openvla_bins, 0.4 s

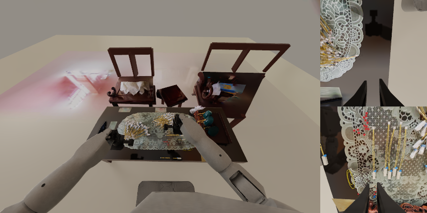R 131 211 786, 0 63 78, 4 -78 63, 10. L -282 293 712, -1 63 77, -3 77 -63, 17. Base. Camera 914, 0 -63 -78

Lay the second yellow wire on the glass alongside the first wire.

127 128 127 127 127 127 28 130 128 128 127 128 128 50 128 128 128
